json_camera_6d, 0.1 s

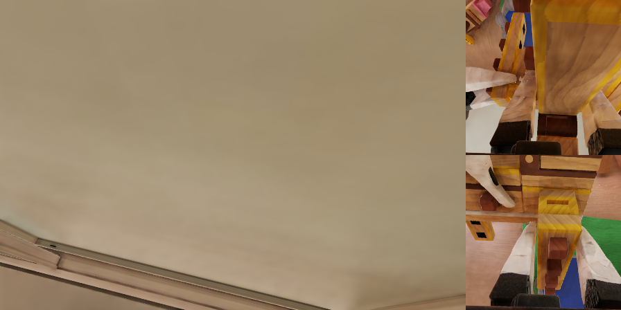R 28 57 834, 98 14 12, -10 94 -32, 31. L 90 16 829, -4 64 77, 99 11 -4, 31. Camera 952, 0 -46 -89
{"right": {"position": [0.028, 0.057, 0.834], "rotation": [0.154, -0.301, -0.941, -0.095, 0.944, -0.317], "gripper": 0.031}, "left": {"position": [0.090, 0.016, 0.829], "rotation": [0.110, -0.765, 0.635, 0.993, 0.108, -0.041], "gripper": 0.031}}

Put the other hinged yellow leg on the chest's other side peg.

{"right": {"position": [0.026, 0.058, 0.836], "rotation": [0.162, -0.295, -0.942, -0.102, 0.944, -0.313], "gripper": 0.000}, "left": {"position": [0.092, 0.017, 0.829], "rotation": [0.112, -0.763, 0.637, 0.994, 0.099, -0.056], "gripper": 0.000}}
